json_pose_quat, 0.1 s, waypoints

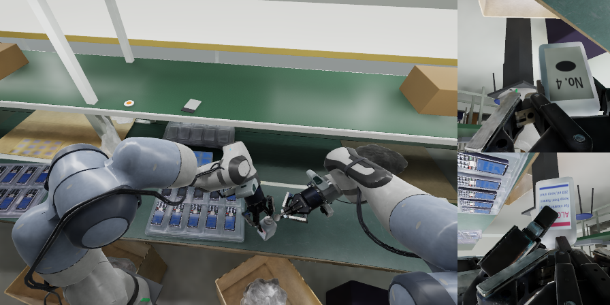R 396 -68 241, -55 67 -50, -79 -62 4, 0. L 367 -29 197, -40 -56 -73, 81 -58 0, 52. Camera 3 9 987, 63 21 -75, 33 -94 2
{"right": {"position": [0.396, -0.068, 0.241], "rotation": [0.202, -0.775, 0.388, 0.456], "gripper": 0.000}, "left": {"position": [0.367, -0.029, 0.197], "rotation": [0.168, 0.827, 0.426, -0.326], "gripper": 0.052}}

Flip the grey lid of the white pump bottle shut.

{"right": {"position": [0.386, -0.055, 0.251], "rotation": [0.202, -0.767, 0.404, 0.455]}, "left": {"rotation": [0.168, 0.826, 0.428, -0.326], "gripper": 0.012}}
